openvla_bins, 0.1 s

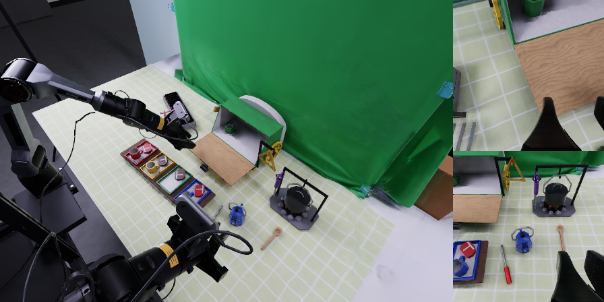R -15 167 493, 59 -6 81, 70 53 -47, 20. L -128 -36 836, 61 33 72, 39 67 -63, 44. Camera 698, 0 -66 -75

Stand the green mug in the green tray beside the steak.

128 128 128 128 128 128 52 138 123 133 130 124 121 111
